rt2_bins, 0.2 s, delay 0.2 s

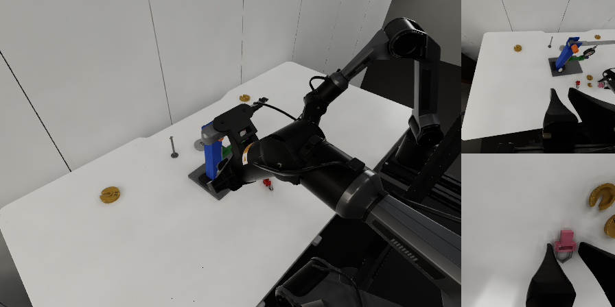R 256 -136 16, -1 2 -100, 92 39 0, 45. L 223 258 290, 64 -9 -76, -10 -99 4, 28. Camera -30 517 686, 50 -52 -69, -72 -69 0

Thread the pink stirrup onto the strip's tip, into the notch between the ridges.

0 128 128 128 127 129 128 173 128 128 128 128 128 128 183
